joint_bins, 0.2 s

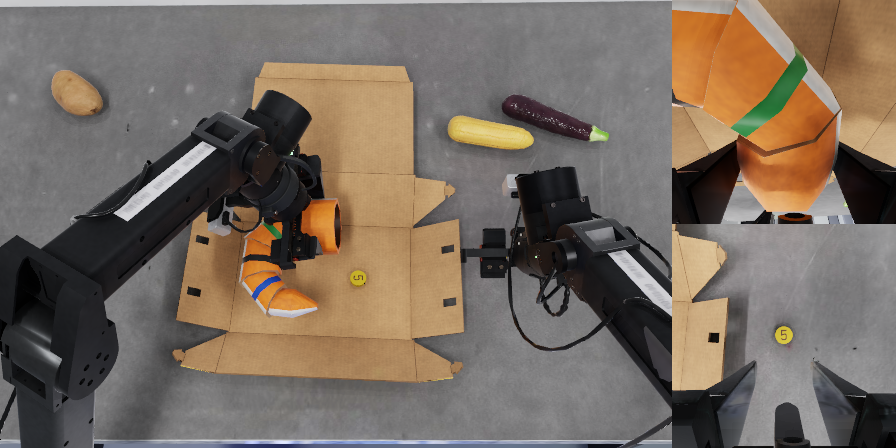R joints 13 88 58 -36 4 10, 338 -239 77, 41 1 -91, 2 -100 0, 46. L joints -29 119 101 -56 19 -120, 372 23 85, 3 -41 -91, 100 -2 5, 70. Camera -15 -15 848, 46 2 -89, 2 -100 -1

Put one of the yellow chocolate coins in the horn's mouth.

128 128 128 128 128 128 133 127 133 128 130 124 130 83
